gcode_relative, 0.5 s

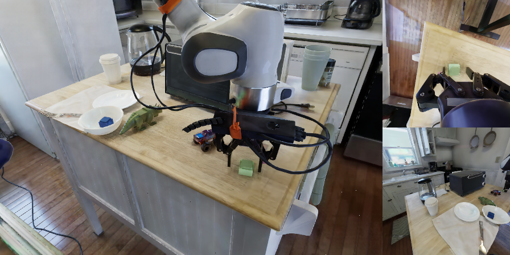R 442 -425 17, -2 -2 -100, -24 97 -1, 68. Camera 19 -552 412, 70 46 -55, 52 -85 -4

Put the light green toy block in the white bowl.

G91 G1 X-0.1 Y-0.2 Z-0.5 A0.1 B-0.1 C0.1 S4.3
